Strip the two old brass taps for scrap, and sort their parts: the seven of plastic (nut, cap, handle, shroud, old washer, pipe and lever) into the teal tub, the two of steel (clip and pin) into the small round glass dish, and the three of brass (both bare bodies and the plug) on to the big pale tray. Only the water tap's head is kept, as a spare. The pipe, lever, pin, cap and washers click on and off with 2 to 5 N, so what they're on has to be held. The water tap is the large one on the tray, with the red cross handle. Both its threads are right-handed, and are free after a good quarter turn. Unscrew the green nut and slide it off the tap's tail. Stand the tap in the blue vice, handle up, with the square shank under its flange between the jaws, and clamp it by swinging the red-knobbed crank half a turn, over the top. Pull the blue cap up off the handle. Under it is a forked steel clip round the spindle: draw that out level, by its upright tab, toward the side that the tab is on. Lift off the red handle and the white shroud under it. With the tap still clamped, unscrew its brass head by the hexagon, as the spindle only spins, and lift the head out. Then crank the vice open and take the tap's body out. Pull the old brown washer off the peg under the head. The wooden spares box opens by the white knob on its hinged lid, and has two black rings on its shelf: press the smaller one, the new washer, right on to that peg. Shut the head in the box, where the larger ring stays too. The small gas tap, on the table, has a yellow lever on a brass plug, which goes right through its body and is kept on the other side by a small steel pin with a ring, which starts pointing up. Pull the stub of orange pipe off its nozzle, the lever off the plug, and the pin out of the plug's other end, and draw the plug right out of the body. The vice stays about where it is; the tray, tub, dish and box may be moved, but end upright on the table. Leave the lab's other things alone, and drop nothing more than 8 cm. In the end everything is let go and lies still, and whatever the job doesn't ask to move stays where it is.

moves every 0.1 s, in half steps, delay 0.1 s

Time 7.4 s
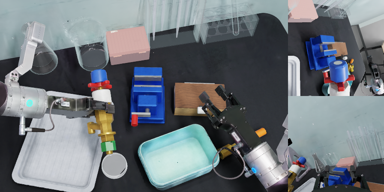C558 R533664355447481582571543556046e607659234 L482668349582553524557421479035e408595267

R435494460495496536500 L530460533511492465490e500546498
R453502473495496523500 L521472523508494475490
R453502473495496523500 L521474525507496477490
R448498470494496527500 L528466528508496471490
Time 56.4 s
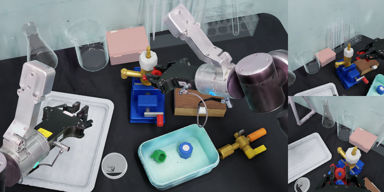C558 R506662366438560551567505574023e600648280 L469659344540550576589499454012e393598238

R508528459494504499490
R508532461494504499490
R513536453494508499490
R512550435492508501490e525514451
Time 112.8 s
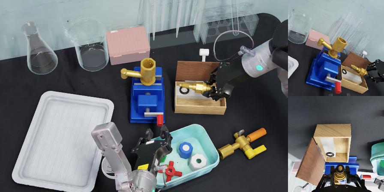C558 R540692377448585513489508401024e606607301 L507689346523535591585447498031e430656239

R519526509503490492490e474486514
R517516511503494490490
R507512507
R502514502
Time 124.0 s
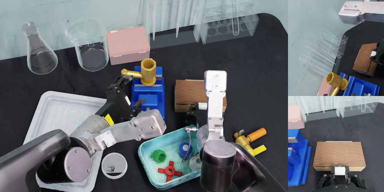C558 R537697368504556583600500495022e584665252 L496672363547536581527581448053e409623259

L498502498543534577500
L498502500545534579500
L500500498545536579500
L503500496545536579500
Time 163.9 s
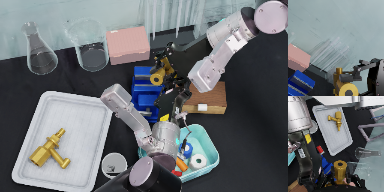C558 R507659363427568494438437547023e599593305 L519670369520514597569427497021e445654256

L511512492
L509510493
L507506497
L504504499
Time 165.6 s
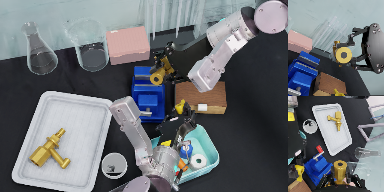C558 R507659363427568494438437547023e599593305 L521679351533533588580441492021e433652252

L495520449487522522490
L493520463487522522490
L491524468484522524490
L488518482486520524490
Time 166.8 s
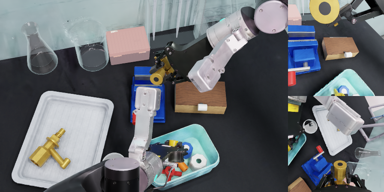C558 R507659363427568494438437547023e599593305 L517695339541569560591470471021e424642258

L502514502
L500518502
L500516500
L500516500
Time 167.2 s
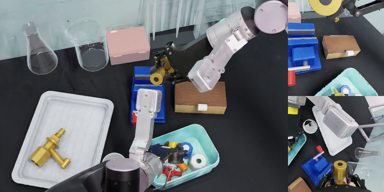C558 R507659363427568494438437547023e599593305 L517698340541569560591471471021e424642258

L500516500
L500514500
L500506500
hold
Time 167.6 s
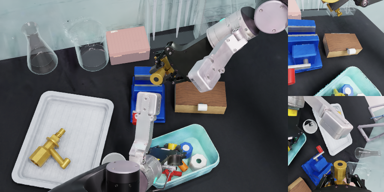C558 R507659363427568494438437547023e599593305 L517700340541569560591471471021e425642258

hold
hold
R508516501504496499490 L502500500500500500514
R514532502511492496490 L500500500500500500511
R522554503513490492490 L500500500500500500509
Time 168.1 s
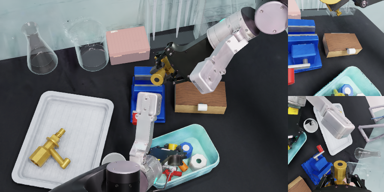C558 R508661364428569495436436542023e599594305 L517700340541569560591471471030e425643258

R524566500515486492490
R522560499513488492490
R518550499511492494490
R510526499535466499490
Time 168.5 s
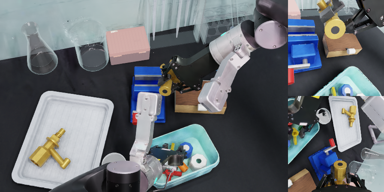C558 R513672364432573497429436530023e599597305 L517700340541569560591471471030e425643258

R505512497556438502490
R500500498562430503490 L500476500
R500498500566426504490 L500452500
R500500498572420505490 L499426510504510501489
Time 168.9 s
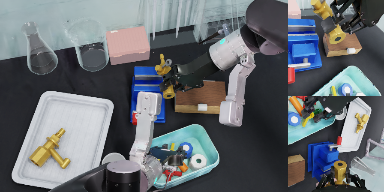C558 R513673365433574498429435475023e599598305 L517696339541570559591471472030e424641259

R501500494576412505490 L496420516506520503489
R500500488556432502490 L493444517506514503492
R502502484559428501490 L493460517508518503500
R501500492563428501490 L494466515507530505500
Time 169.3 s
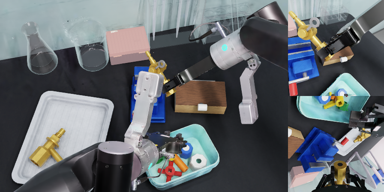C558 R513673365432573497455456422023e599597305 L518685341548568555587473458020e420635262

R503500496564428501490 L484458528511532508500
R501500496564428501490e502498498 L481458530511532510500
R507518497539456498490e502510500 L484460528509534509500
R510532497514482498490 L484460528509534507500
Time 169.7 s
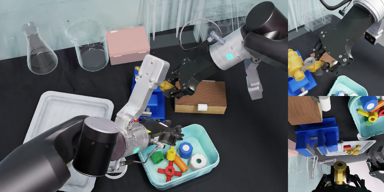C558 R514674365433574497497493400023e599596305 L516678345558568546574480436020e417626265

R522554501511488494490 L483464530511532508500
R526564502516486490490 L484472526511532508500
R516544498509492493490 L487484518505518505500
R512534498507492497490 L489486521505518505500
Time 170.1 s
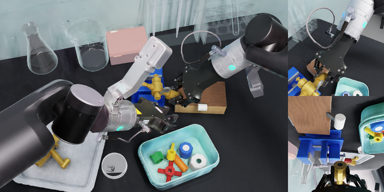C558 R518684365437578498505501400023e598598306 L513672349563568538561487421020e416617270

R514536502509490495490 L493484517507530507500
R512530500505496495490 L488480527511532508500
R502512498 L488484527511532508500e518470527
L488492525509534507500
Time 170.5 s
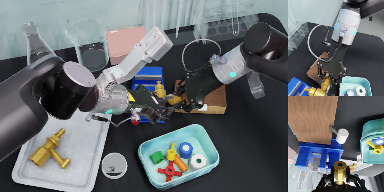C558 R519688365439579499509505400023e597600306 L512670352568569526541494409020e418611274

L492492525507532505500
L493494519505518505500
L494494515505514505500
L496496512505518505500
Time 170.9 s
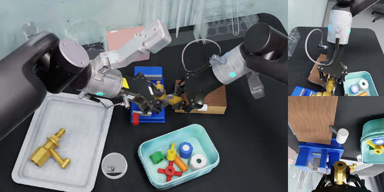C558 R519688365439579499508505400023e597600306 L511669355569570517524499403020e423607279

L495494518507520505500
L498494512504514503500
L496496512504514503500
L494496511506518503500
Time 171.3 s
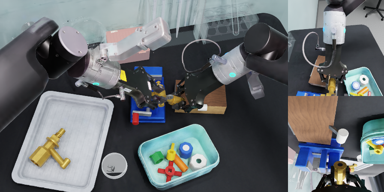C558 R519688365439579499509505400023e597600306 L510668357570571510512502401020e427606281

L497496510504510503500
L501498506
hold
hold
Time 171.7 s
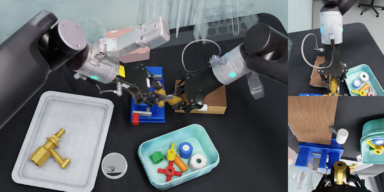C558 R519688365439579499509505401023e597600306 L509668358569571508508504400020e429605283

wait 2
L510510501499500506500
L521520505499500510500
L530526504499502508500
L530528504497502506500
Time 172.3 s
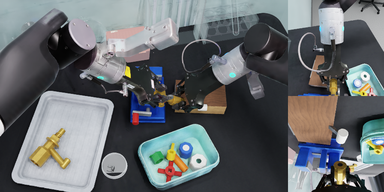C558 R519688365439579499509505401023e597600306 L513671359566575508507504400020e433605285

L524528502
L524526500
L512516500500500500480
L504508499500500500480
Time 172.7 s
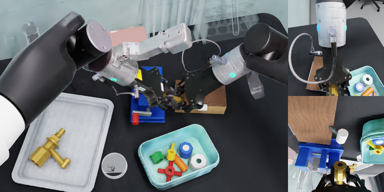C558 R519688365439579499509505401023e597600306 L517676359565576507507503400011e438607286

L500502500500500500489
hold
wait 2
L508494499
L514484500
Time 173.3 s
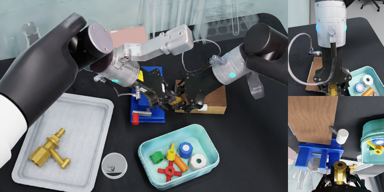C558 R519688365439579499508505400023e597600306 L517676359565576507507503400004e439607287

L524472502
L532464501
L530468500
L514484500
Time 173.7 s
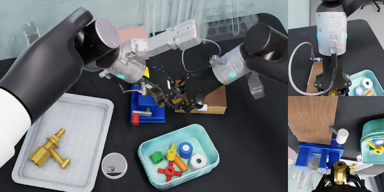C558 R519688365439579499509505401023e597600306 L521671359565576507507503400004e440605287

L502496500
L502496500
L502496500
L502496500
L502496500
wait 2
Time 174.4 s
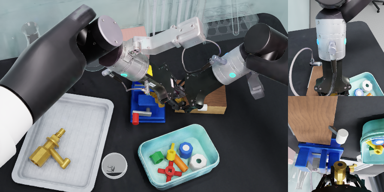C558 R519688365439579499509505401023e597600306 L521671359565576507507503400004e438604287

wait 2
L491480495498492500497
L482462487496486501497
L465478479492478501497
L455504473488472500497
L448534466486470500497
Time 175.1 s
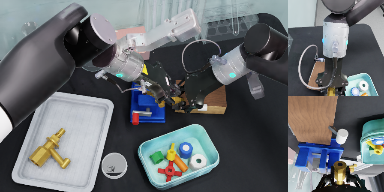C558 R519688365439579499509505401023e597600306 L517667357563577512520498402004e432603284

L453546465486470498497
L470536473490480499497
L470536473490480501497
L464540470488474500497
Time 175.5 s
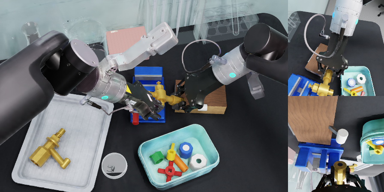C558 R519688365439579499509505401023e597600306 L508674352560578518540490409004e421609277

L469536475490482499497
L470536473490480499497
L462542472488472500497
L470538473490480501497
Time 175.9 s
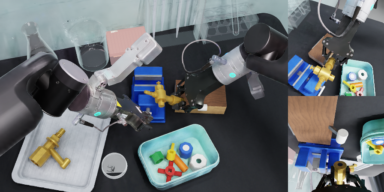C558 R519688365439579499509505401023e597600306 L500682347556579523556484419004e416614271

L472536474490480499497e481534465
L464540470488474498497
L470538473490480499497
L469536475490480499497
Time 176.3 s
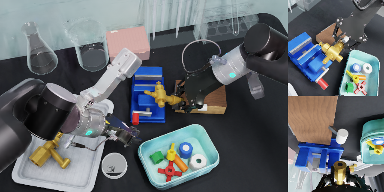C558 R519688365439579499509505401023e597600306 L494689342553581526567479429004e412620264

L466538473490474501497
L469538475490480501497
L483536479492488499497
L484536487496490499497
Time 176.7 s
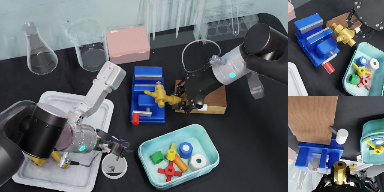C558 R519688365439579499509505401023e597600306 L489695339549582528576475440004e410624259

L484538487496490499497
L487528490496492499497
L493524495
L496522499
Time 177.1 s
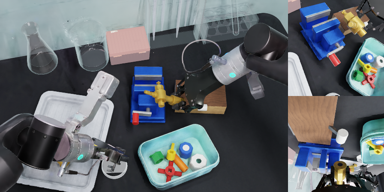C558 R519688365439579499509505401023e597600306 L486700337548583529579474445004e409626257

L498522498
L501520496
L501520496
L500520498
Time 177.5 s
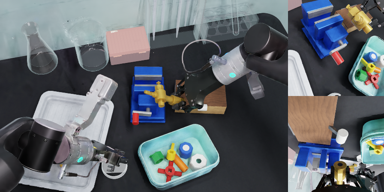C558 R519688365439579499509505401023e597600306 L486703337548583530579474445004e410627257

L500520498
L500514498
L501508496
L501504496
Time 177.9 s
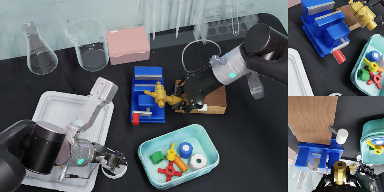C558 R519688365439579499509505401023e597600306 L486705337548583529579474445004e410628257

L500504498
L502504498
L500504498
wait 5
L500500500500500500514
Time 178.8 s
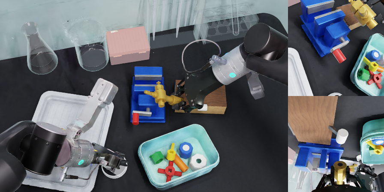C558 R519688365439579499509505401023e597600306 L486706337548583529579473445004e410628257

L500500500500500500511
L500500500500500500509
hold
hold
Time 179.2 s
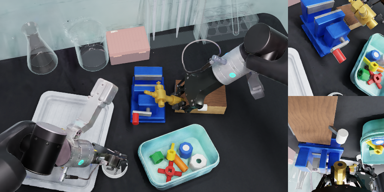C558 R519688365439579499509505401023e598600305 L486706337548583529579473445014e410627257

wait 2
R497498495508504501490 L500472500
R493496491516510504490 L500444500
R492494483518512505490 L495422505501502496522
R494494483518514505490 L489420506501502494522
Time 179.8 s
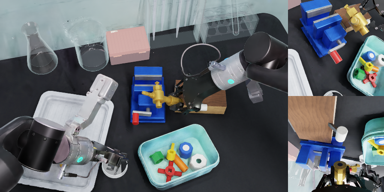C558 R518688364437577510502515401023e603599304 L486698336549583528578472445020e408625256

R490492482518514505490 L484424510501502494515
R492494483518514503490 L485424508499504492500
R490494482518512505490 L480424509499504490500
R490492482518512505490 L476422511499504490500
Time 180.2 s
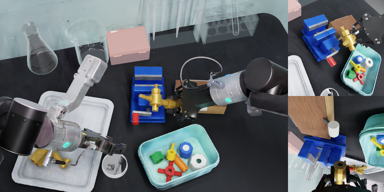C558 R516686362437573527492528404023e609598300 L483683337555580525575466443035e405619256

R496498487512508502490 L483446508501504494500e486460500
R492498485512508504490 L493450523499504490500e496462516
R492496489518514505490 L504444529496508485500
R489498480518514505490 L506432541498508484500
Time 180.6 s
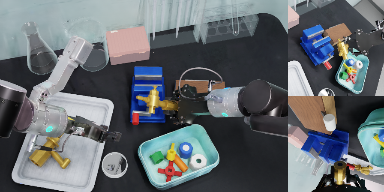C558 R515685361438569539484537409023e612599299 L482674339562576521570460441035e404614257

R489498478518512505490 L528454547498506484500
R490498482516512504490 L537480548498506486500
R492500485512510502490 L541492540497506490500
R492498487510508501490 L531492535497504492500
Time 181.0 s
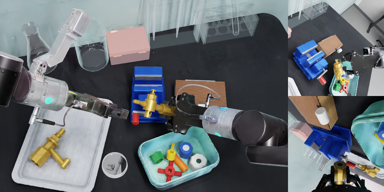C558 R513685358441561553475548416023e614602297 L488666347571568516562451438035e409611265

R491498491508504503490 L523494524499502494500e520484527
R493500491506502503490 L517498519499502496500e517484523
R497500493506504501490 L513498518
R495498493506504501490 L516498516501502496500
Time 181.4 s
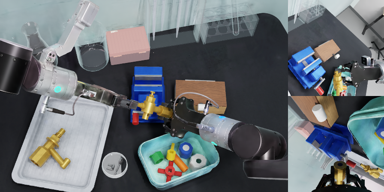C558 R512684356443557559470552420023e613604297 L493666352574565514558447438035e414610271

R495498493 L514498512
R495498495504502501490 L508500511
R496498497 L510500512498502498500
R495498495504502501490 L512498512
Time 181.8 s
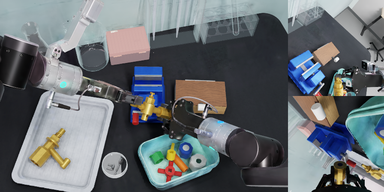C558 R511684356444556561469554422023e613605297 L495666354576564513556446437035e417610273

R497498495 L510498512500500498500
R497500495 L505496507
L502498502
hold
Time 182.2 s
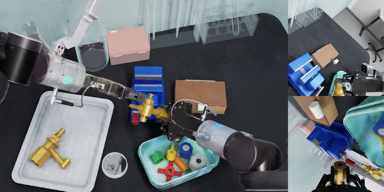C558 R511684355444555562468555423023e613605298 L496666355577563513555445437035e419610275

hold
L514508504
L525518506
L532524505
L532526505498500498500
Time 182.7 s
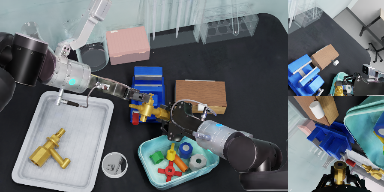C558 R511684355444555562468555423023e613605298 L499668356577563513555445437035e420611276

L530524504
L526522504
L516512502500500500473
L506504501500500500473
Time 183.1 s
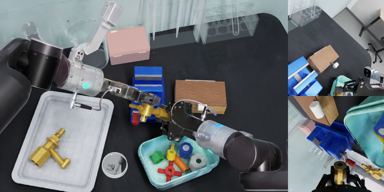C558 R511684355444555562468555423023e613605298 L505672357577562512555445437027e424614278

L500500500500500500482
L500500500500500500489
L500500500500500500489
L500500500500500500489
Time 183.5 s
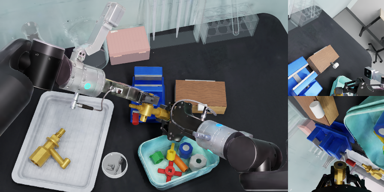C558 R511684355444555562468555423023e613605298 L505672357577563512555445437019e425614278

L503494508
L506488515
L512478528
L515474537
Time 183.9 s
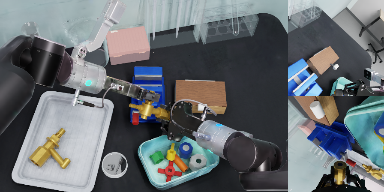C558 R511684355444555563468555423023e613605298 L506671360577562512555444438020e428613280

L517470539
L515472537
L509482524
L503492510
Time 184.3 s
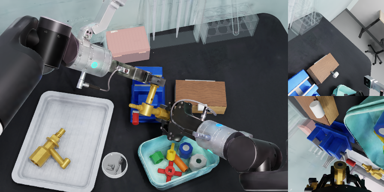C558 R511684355444555562468555423023e613605298 L509666366577562512555445437020e434610284

L500500502
hold
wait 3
L490474501499500504490
L482450501501500506490
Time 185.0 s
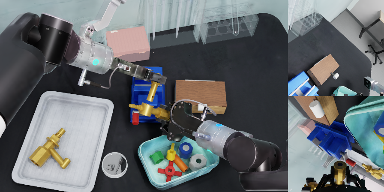C558 R511684355444555562468555423023e613605298 L508665366576564512556445438020e434608284

L457450506504500515490
L437466505505498523490
L439478503505498523490
L445506502503500521490
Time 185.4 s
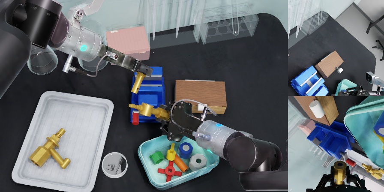C558 R511684355444555562468555423023e613605298 L498658367567573514563454437020e430602284

L443534502503500521490
L439546501503498523490
L459528502502498514490
L464528501502500514490
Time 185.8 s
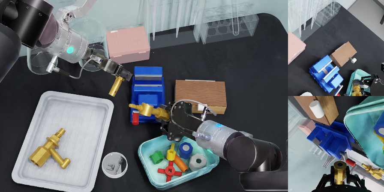C558 R511684355444555562468555423023e613605298 L489664367557580516568464437020e428600283

L451540501501498518490e494486497
L441548501503498521490e492488497
L458530500502500514490
L460530500502500514490
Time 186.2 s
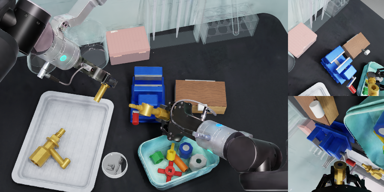C558 R511684355444555562468555423023e613605298 L479672367546587517573474437020e427599282

L451540503503498519490
L441548501503498523490
L464534497500500514490
L464534499500500514490
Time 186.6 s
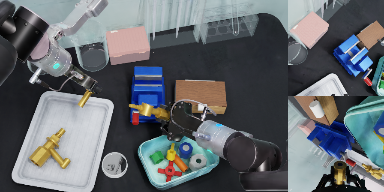C558 R511684355444555562468555423023e613605298 L471679368535592519576484437020e426599282

L449542503503498519490
L441552499503498521490
L464534497500500512490
L462534498500500514490
